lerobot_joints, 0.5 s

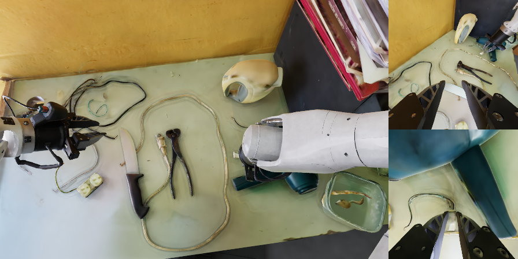R joints 25 -61 -62 -112 -105 -33 0, 376 -152 29, 21 1 -98, -97 10 -21, 18. L joints 122 -26 -121 -120 -42 44 -48, 359 250 182, 42 -61 -67, -75 -65 12, 36. Camera 112 -20 799, 40 4 -91, 9 -100 0
{"right_j1.pos": 24.6, "right_j2.pos": -60.6, "right_j3.pos": -62.2, "right_j4.pos": -111.9, "right_j5.pos": -105.0, "right_j6.pos": -33.5, "right_j7.pos": -0.5, "right_grip.pos": 22, "left_j1.pos": 121.9, "left_j2.pos": -26.1, "left_j3.pos": -120.6, "left_j4.pos": -120.0, "left_j5.pos": -42.4, "left_j6.pos": 43.5, "left_j7.pos": -48.1, "left_grip.pos": 43}

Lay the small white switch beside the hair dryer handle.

{"right_j1.pos": 22.5, "right_j2.pos": -61.2, "right_j3.pos": -62.3, "right_j4.pos": -110.7, "right_j5.pos": -105.6, "right_j6.pos": -32.7, "right_j7.pos": 0.2, "right_grip.pos": 36, "left_j1.pos": 121.9, "left_j2.pos": -26.1, "left_j3.pos": -120.6, "left_j4.pos": -120.0, "left_j5.pos": -42.4, "left_j6.pos": 43.5, "left_j7.pos": -48.1, "left_grip.pos": 44}
